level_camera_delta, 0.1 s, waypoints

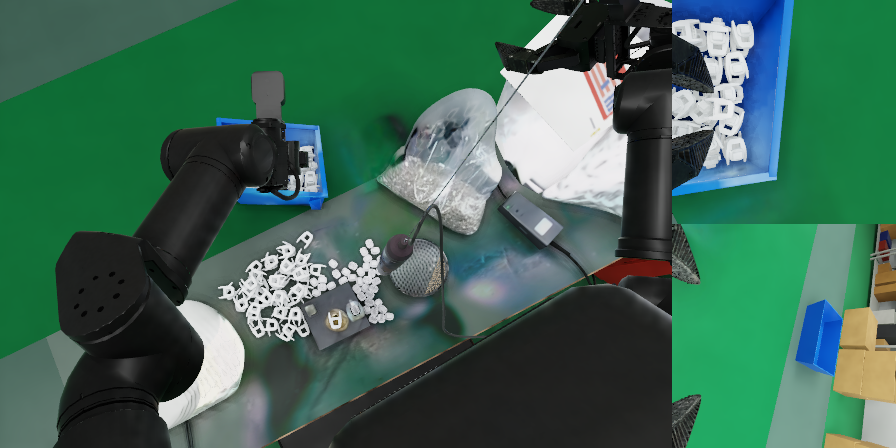R 274 744 502, -63 56 54, 65 1 76, 95. L -99 915 328, -2 95 32, 100 0 4, 36. Camera 981, 0 98 22, 100 0 0

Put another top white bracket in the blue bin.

L496456477501500499501
